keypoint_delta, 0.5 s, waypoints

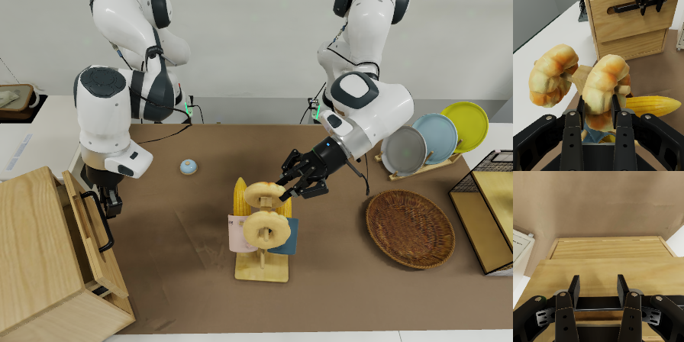R -347 636 345, -28 94 -19, 53 -1 -85, 48. L 71 573 357, -78 45 -43, -40 16 90, 32. Camera 892, 2 81 59, 100 -2 0

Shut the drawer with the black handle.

R475499476500502500506499493 L500500500513494471487505529
